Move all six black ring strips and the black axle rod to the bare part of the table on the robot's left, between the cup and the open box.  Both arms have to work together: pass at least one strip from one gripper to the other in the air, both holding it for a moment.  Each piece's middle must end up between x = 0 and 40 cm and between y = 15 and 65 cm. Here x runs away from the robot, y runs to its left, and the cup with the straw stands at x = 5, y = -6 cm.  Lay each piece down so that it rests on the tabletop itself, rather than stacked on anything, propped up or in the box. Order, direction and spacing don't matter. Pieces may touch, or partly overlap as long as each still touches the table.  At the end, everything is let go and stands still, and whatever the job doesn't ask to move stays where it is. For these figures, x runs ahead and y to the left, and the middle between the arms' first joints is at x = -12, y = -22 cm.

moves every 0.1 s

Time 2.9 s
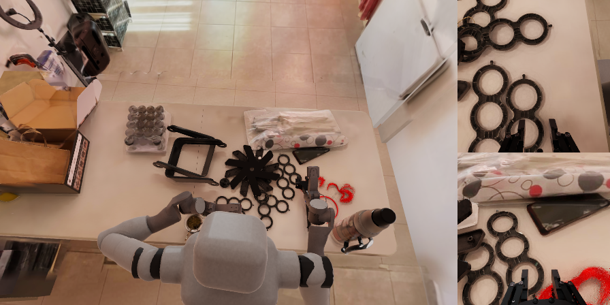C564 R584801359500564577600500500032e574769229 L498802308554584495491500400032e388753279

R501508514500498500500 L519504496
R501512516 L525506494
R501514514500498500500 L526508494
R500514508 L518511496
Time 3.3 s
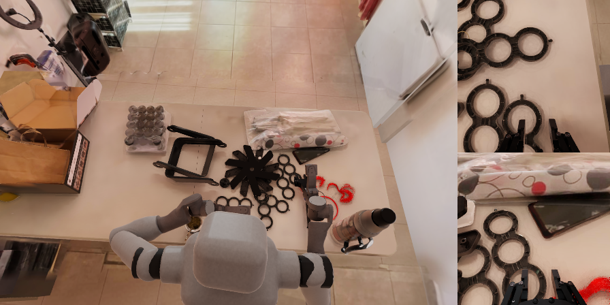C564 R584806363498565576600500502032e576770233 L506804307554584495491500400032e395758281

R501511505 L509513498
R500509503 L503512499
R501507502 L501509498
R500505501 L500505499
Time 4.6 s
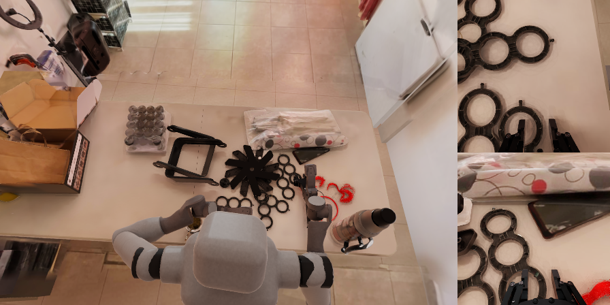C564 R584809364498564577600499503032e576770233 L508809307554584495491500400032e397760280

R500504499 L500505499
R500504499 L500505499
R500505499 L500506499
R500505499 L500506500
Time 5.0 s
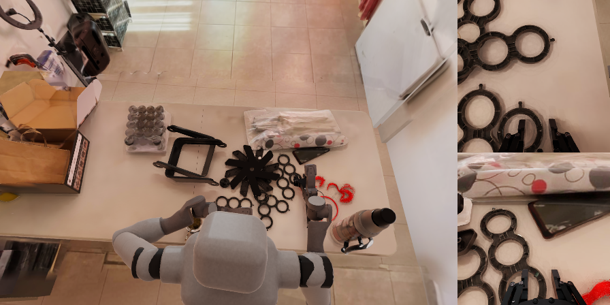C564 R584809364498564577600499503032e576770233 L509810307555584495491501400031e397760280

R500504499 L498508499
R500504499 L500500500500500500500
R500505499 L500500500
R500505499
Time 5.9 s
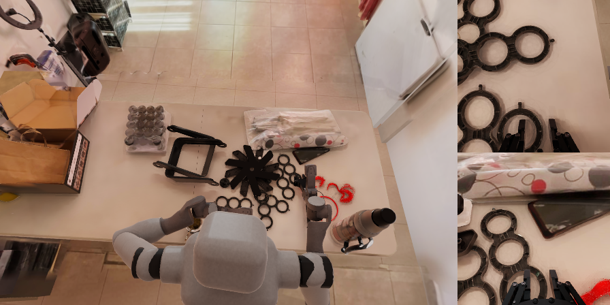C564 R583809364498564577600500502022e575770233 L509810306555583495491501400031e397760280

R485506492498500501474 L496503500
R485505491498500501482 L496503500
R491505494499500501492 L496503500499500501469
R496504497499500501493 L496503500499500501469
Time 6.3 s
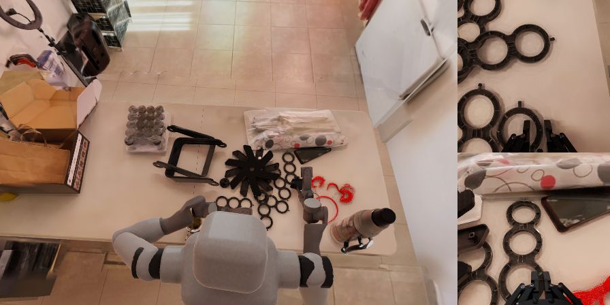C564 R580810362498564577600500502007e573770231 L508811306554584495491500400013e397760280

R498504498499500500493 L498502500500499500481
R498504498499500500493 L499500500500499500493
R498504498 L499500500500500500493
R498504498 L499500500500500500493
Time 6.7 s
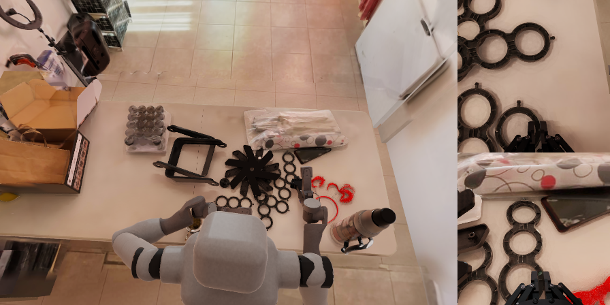C564 R580810362498564577600500502007e573770231 L508811306554584495491500400007e397760280

R499496498 L499492500
R499488498 L499484500
R500479500 L500477501
R501474501 L500475502
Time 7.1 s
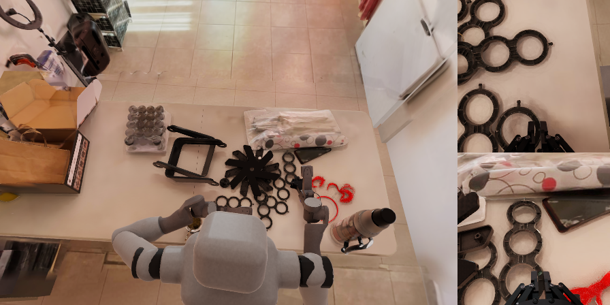C564 R579805360498566575600501502008e573770231 L508805306554584495491500400007e397759281

R502481503 L501483502
R502490504 L501493502
R502495503
R501496503
R501496503
R502496503
R502496503
R501496503
R501496503
R501496503
R501496503
R501496503
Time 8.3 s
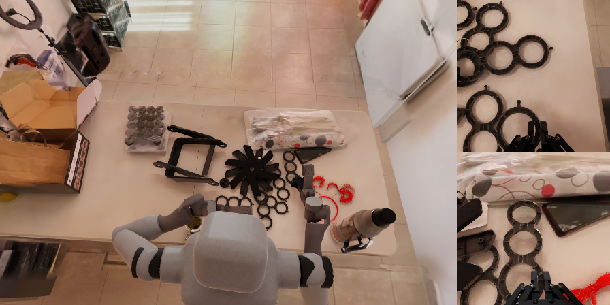C564 R579802361498565576600500503008e574770231 L508802306554584495491500400007e397759283

R501497502
R501498501
hold
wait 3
R501487503504500500493 L500489505500501500493
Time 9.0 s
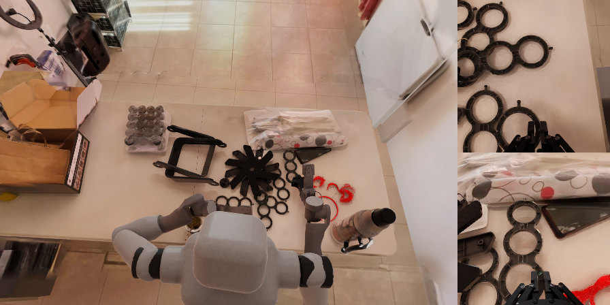C564 R579802361498565576600500502008e574770231 L508802306554584495491500400007e397759283

R501475506507500500493 L500478509500503500493
R481467507511496500493 L500461518502504499493
R462465507513491499493 L500450523503505499493
R445469505512487499493 L483451532504504498493
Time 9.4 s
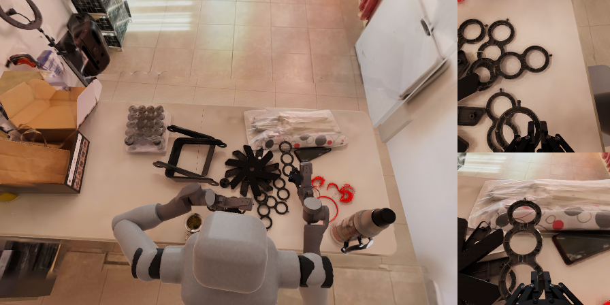C564 R570786365491550586599499511008e573770230 L506786312555583491484500401007e395752292

R438473504511485499493 L467457536503503498493
R433476503510484500493 L451471538
R433478503510484500493 L444480537502499499493e454456480
R431481501508482500493 L439489535502497498493e453454470
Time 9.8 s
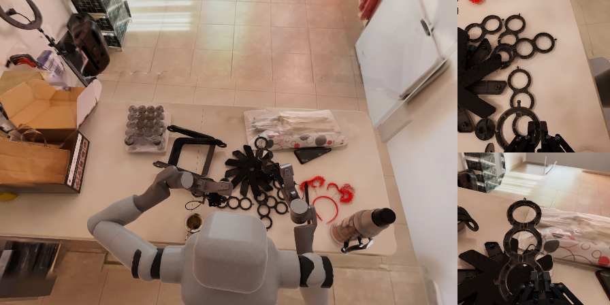C564 R543776366471536589594495532008e574769230 L487774323557581490481502402007e381737289

R430482500506480499493 L435493536502496499493
R431484499503478498493 L434498528500495500493
R430487497501477497493 L433501524500494500493
R432491495499475495493 L431504516500494501493
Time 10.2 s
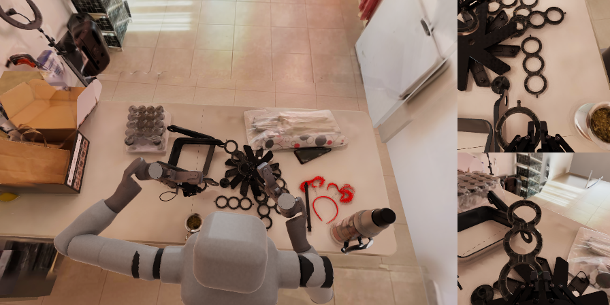C564 R518771364449535579582492557008e578770239 L465772332560580493485503401007e370722275

R431494493498474494493 L430506511500493501493
R436495494498474493493 L429510503499491502493
R438497493497474492493 L428513498499490503493
R441499493497475491493 L429515490498490503493
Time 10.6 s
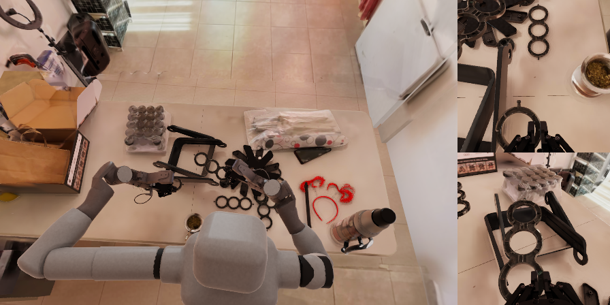C564 R488770358425546548549489586008e581769265 L435774333560580501497504400007e366695259

R441499493498475491493 L430516485498489503493
R442499493499474490493 L431518480498488503493
R442499493499474489493 L433518477498488502493
R449499494500478491493 L435519474497487502493
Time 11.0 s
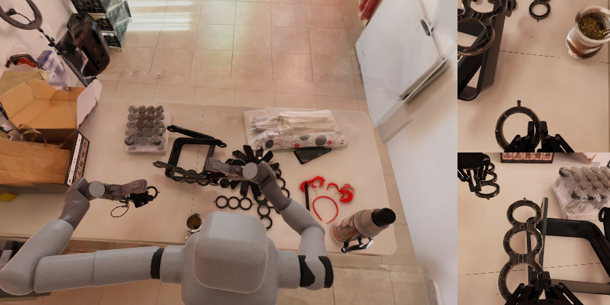C564 R465771352420558518513488598008e574762290 L409780324558581509513502401007e371678252

R455499495501481493493 L436519473498487503493
R467500496501486494493 L437520472498487503493
R476499498501490496493 L438521472498487502493
R488500500501495498493 L440525472498488502493
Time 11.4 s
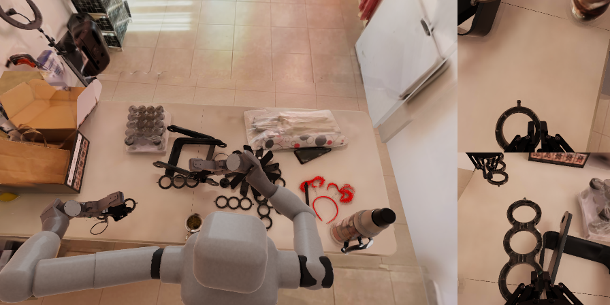C564 R453771350422563504494487599008e566756302 L385788313553583518530501405007e372675250

R496501500 L441529472498488502493
L456537479498491501493
L469543484498494501493
L487537491
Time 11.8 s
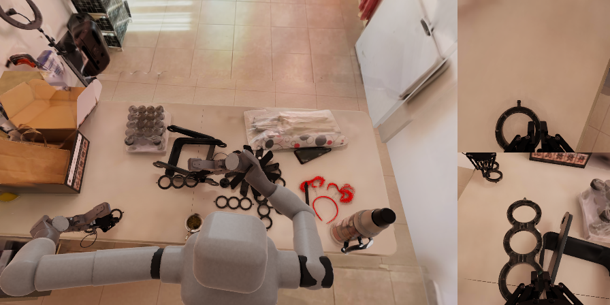C564 R452771350423563504494486599008e566755303 L369802306550584522540500408007e369683252

L495530494
L499521497
L499515497
L499508498500500500514
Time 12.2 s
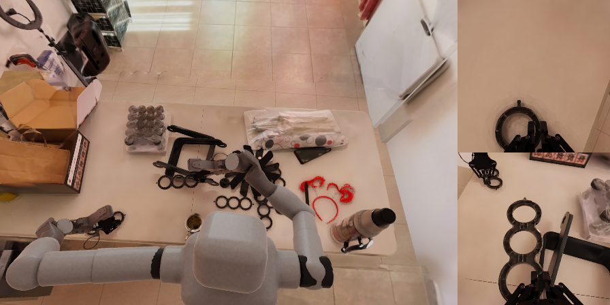C564 R452771350423563504493486599008e566755303 L369810306550584522541500409008e367688255

L499503498500500500514
L499501497500500500511
L499501497
L499501497
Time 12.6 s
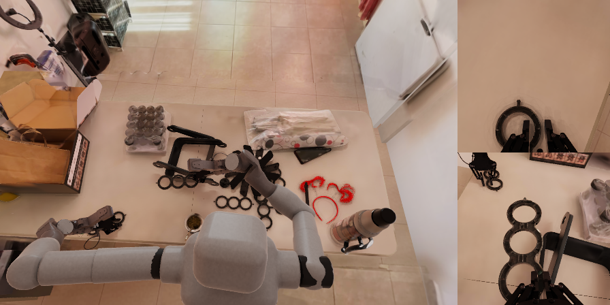C564 R452771350423563504493486599008e566755303 L369810305550584523541500409020e367688255

L499501498
L499501498
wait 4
L500488500
L500476500
L506459506501502500500
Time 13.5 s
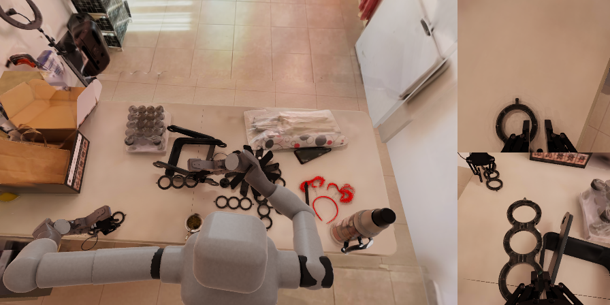C564 R452771350423563504493486599008e566755303 L369804304550584521540499408020e369684253

L514449511502503500500
L529449522504506498512
L541455529505509497512
L550461534506511496507
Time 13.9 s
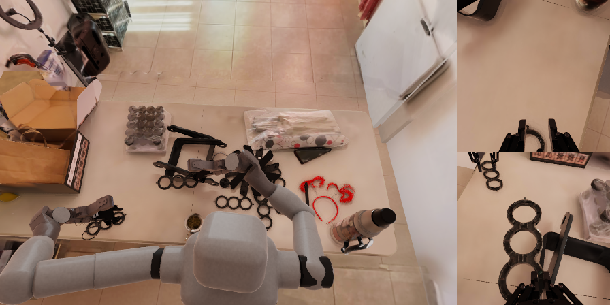C564 R452771350423563504493486599008e566755303 L381785313555581520531502405031e372675248

L552463534507512496500
L554466534507512496500
L554468534506511496500
L557470533506511495500
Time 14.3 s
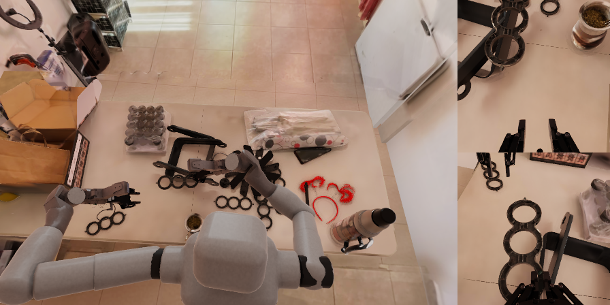C564 R452771350423563504493486599008e566755303 L402773327562577517516509402031e372677248

L559472531506511495500
L553482521505508497500
L547491511503505498500e494518504
L535497503e495514502
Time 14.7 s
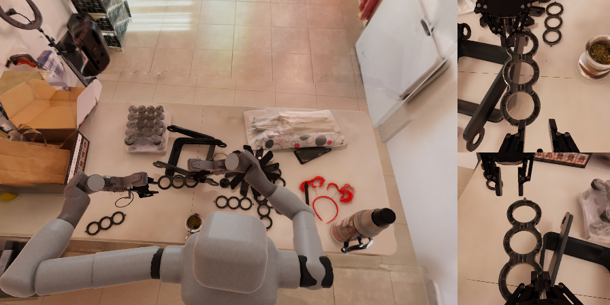C564 R452771350423563504493486599008e566755303 L419768334565574515508513401031e369683250

L527499501
L513500500
L505499500
hold
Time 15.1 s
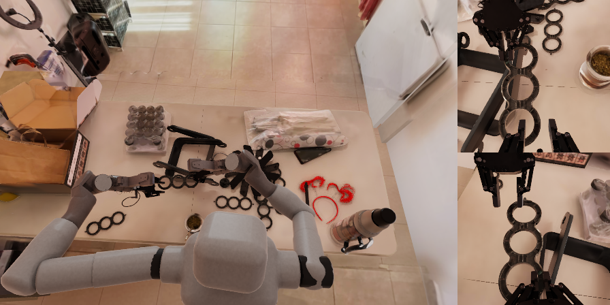C564 R452771350423563504493486599008e566755303 L426768335566573515507514401031e368685251

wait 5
L503506501
L505513503
L504516502
L502517501499501500500
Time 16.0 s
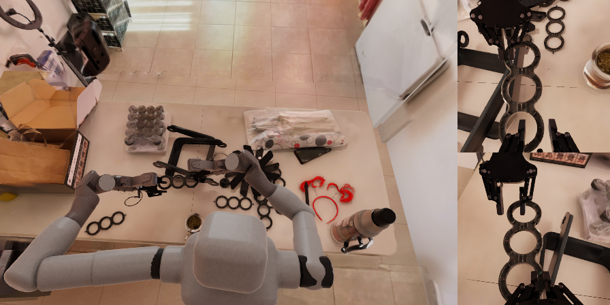C564 R452771350423563504493486599008e566755303 L427772336566574515506514401031e368688253

L500514501
L500510500
L500505500500499500468
L500503499500500500468
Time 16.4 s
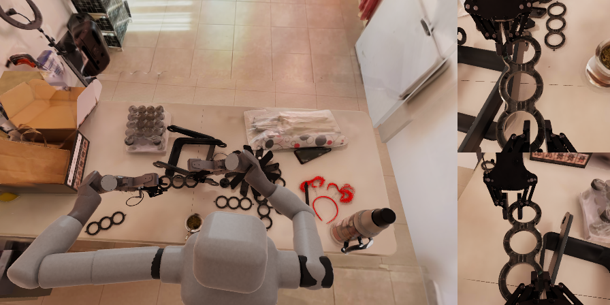C564 R452771350423563504493486599008e566755303 L427775337566574515506514401018e367690254

L500502498500500500482
L499501499500500500493
L499501499500500500493
L499501500500500500493
L499501500
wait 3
R500500500500500500519
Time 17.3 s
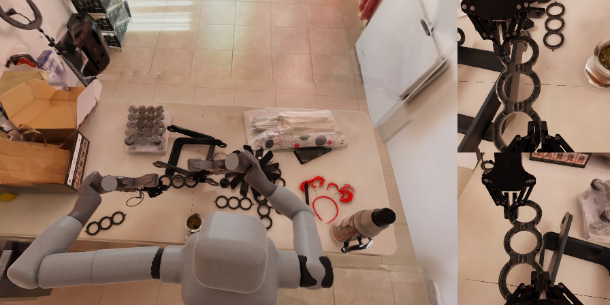C564 R452771350423563504493486599009e565755303 L427775336566574514505514401007e367690255

R500500500500500500519
R500500501500500500515
hold
hold
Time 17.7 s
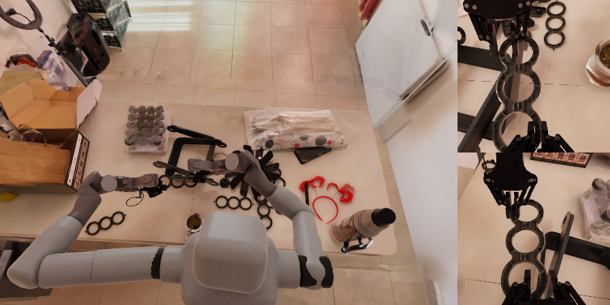C564 R452771350423563503493487599025e566755303 L427776336566574515506514401007e367690255

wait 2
R501489500
R503480499
R511474501 L494506496499499500493
R521477504 L487512493498497500493
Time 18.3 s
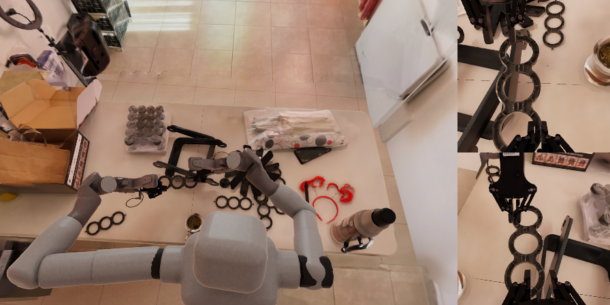C564 R454766348423563502492487599025e566754304 L427776336566574514506514401007e367690254

R528485508 L466512486496493500493
R530490510 L450509480495491499493
R527494509e524489500 L439514477495489500493
R522495507e522488501 L437520475494488500493
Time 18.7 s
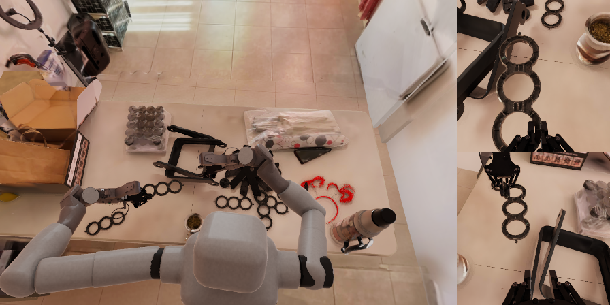C564 R465761351422563502493487599025e575751304 L407782327566573518519507402007e369683251

R513498505 L439529475493488500493
R505498503 L442535475494489500493
R501498502 L461544482496493500493
R501498502 L476551490497495501493
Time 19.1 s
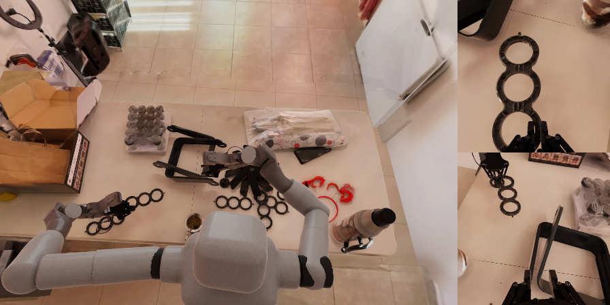C564 R467761352423563503493487599025e578749305 L388797318563574522532501405007e368686254

L492542496
Re506493503 L498531498
Re506493503 L500520500
R502500502 L500515500
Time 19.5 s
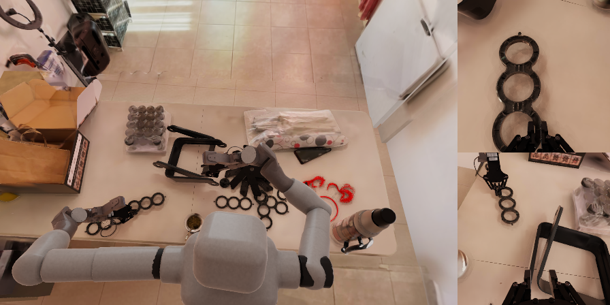C564 R467761352423563503493487599025e579748305 L387808317563575522533500406007e366694257

L499508500500500500514
L500503500500501499514
L500500501500501500511
hold
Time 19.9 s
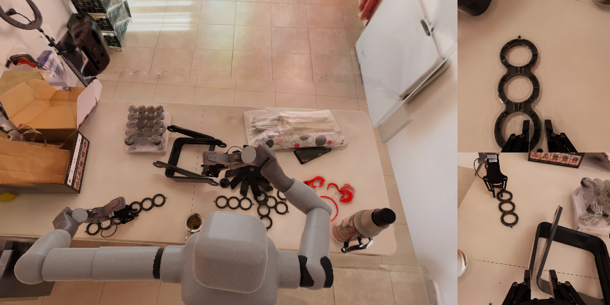C564 R467761352423563503493486599025e579747305 L387810317563574521532499405020e366696258

hold
L500499502
L500499502
hold
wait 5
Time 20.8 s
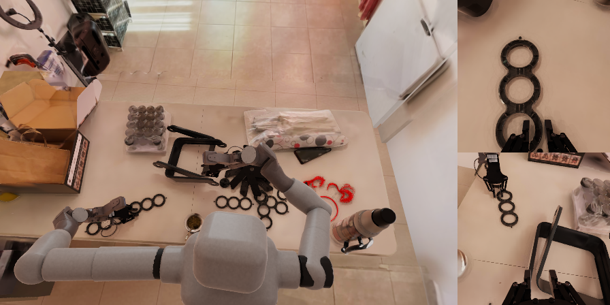C564 R467761352423563504493486599025e579748305 L387810317563575521532500405020e366695258

R507502504500505502516 L499488500
R514503508499510503516 L499476500
R525509510498516506510 L510461503501500499500
R531510513498520508500 L523453505501501498500
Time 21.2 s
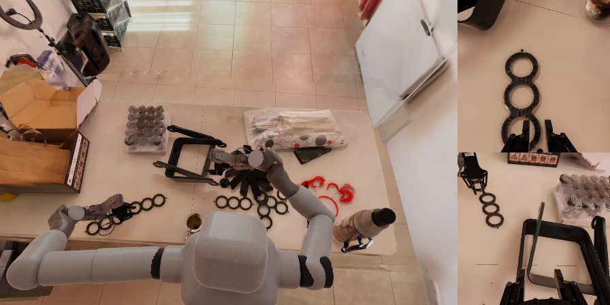C564 R474761358421558518512486598041e583753297 L389798318564574521532500405020e367688255

R537514514498524509500 L543459509502503496514
R539514515499525510500 L558469511502504495514
R540515513499525510500 L567477512502505494509
R540515514500525510500 L568480513502505494500
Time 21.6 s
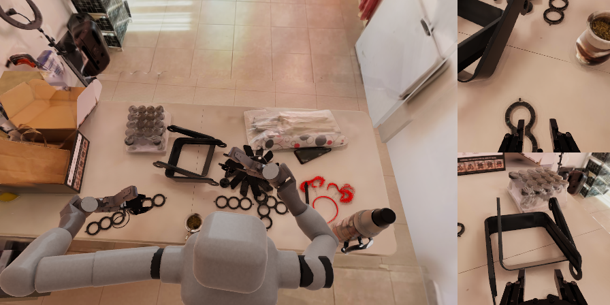C564 R488764366424548544544488589041e587762280 L408788322568570520528500404034e369683252

R539515513501525510500 L570483512501506494500
R540516512501525510500 L571484511501506494500
R543517508502525510500 L571487509502505495500
R547518506502526509500 L571489507502505495500
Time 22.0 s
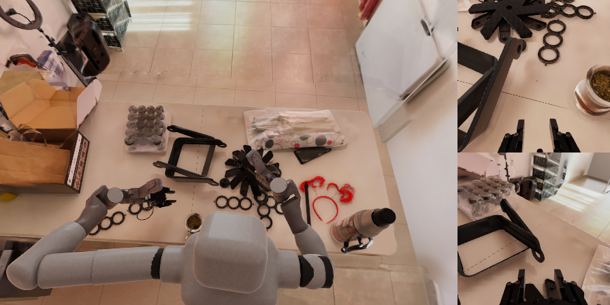C564 R508768374443534575578493562041e582770257 L439782329574565516522500402034e367691255

R553520499502526508500 L573491503501506496500
R557520495503525507500 L572492501500505497500
R562523486502524505500 L573494497500505498500
R564524480502523504500 L573496494501505499500
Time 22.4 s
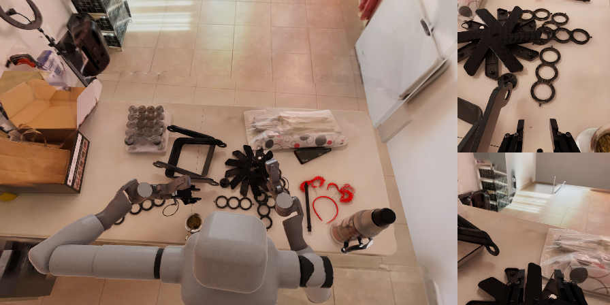C564 R532773374471524593595498530041e576771237 L467781330575565512516500401034e367708265

R563524472501520503500 L574498490501504500500
R562524467499517502500 L573500488500504501500
R560522462498515501500 L573502484499504502500e535572538
R559521459498513500500 L572505482499504503500e547571538
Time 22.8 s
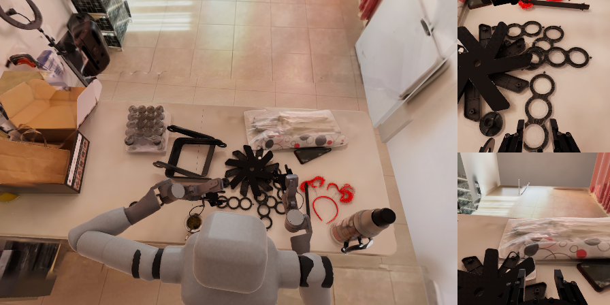C564 R558779363493522597600500507041e574764219 L494783328572569510513501401034e377734280

R557522457497512500500 L573506479499504502500
R557523456496511500500 L571509478499504503500
R554525454495510500500 L568515476499504503500
R553527453493510500500 L566520475499503503500
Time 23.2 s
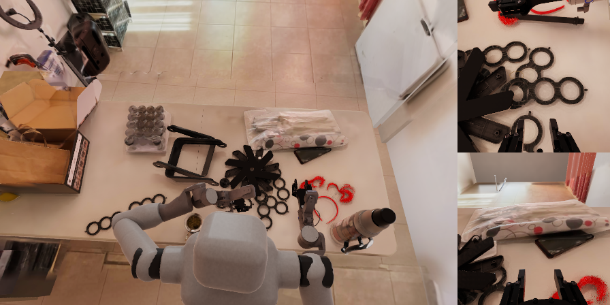C564 R581787347507525596600501492041e573754205 L522789322568573508509502400034e399754293

R536531455489505501500 L544529475498502503500
R520532459487500501500 L524535475498502501500
R507526469489498501500 L507533482
R502519477491498501500 L502525485
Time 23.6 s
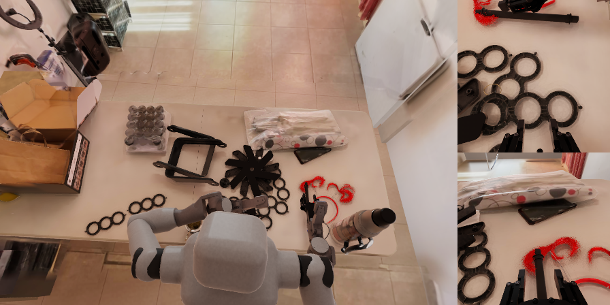C564 R588796335508538592600501491041e573746198 L531799315567574506508501400034e409761294

R500511487494498500500 L500513492e498499500
R501505494 L500506495e499498503
R500502497
R500502497
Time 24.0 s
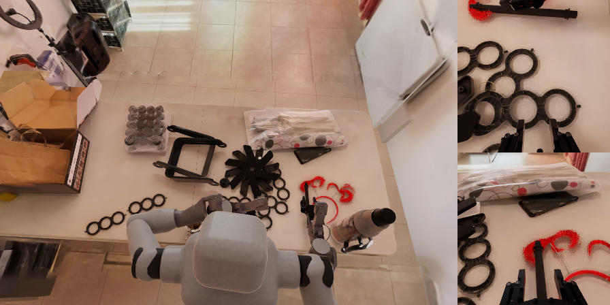C564 R588798333507542591600500492041e574745197 L531802314567574505508500400034e408760293

R500502498
R500502498
R500502498
R501502498
R501502498
R500502498
R500502498
R501502498
R501502498
R500502498
R500502498
R501502498
R501502498
R500502498
R500502498
R501502498
R501502498
R500502498
R500502498
R501502498
R501502498
R502510500496499501500 L508503499
R504518502492498501500 L516506498
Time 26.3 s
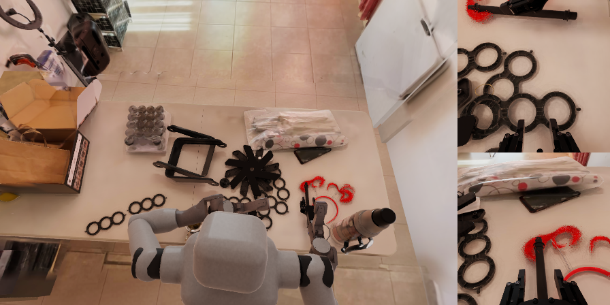C564 R588800332506545589600501493041e575745197 L532803313567574505508500400034e409761294

R504518503492498500500 L518511498
R502515502494499500500 L516515498500499501500
R501512500495500501500 L509516498
R501509499496500501500 L503514497
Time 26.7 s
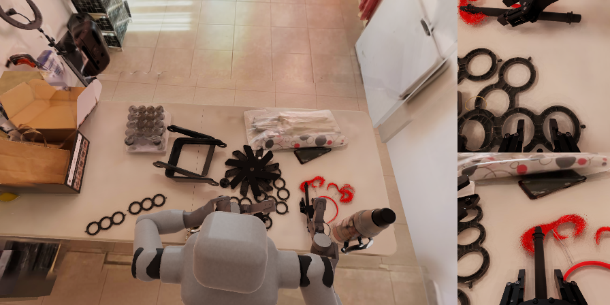C564 R589807333504554584600501495041e578747200 L539808313567574506508500400034e416763294

R501505500 L500512499
R501502500 L499509500
R500502499500500500460 L499505500500500500465e498497504
R500501499500500500460 L498504499500500500465e498497504
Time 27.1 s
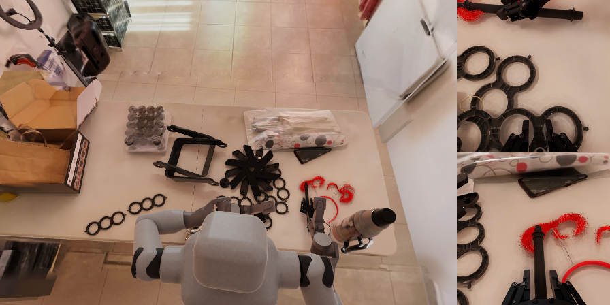C564 R589807333504554584600501495027e578748201 L539810313567574506508500400021e415763294

R500502499499500500473 L498503500500500501479
R500502499499500500485 L498502500500500501493
R501502499500500500485 L498502500500500501493
R501502498500500500485 L498502500500500501493
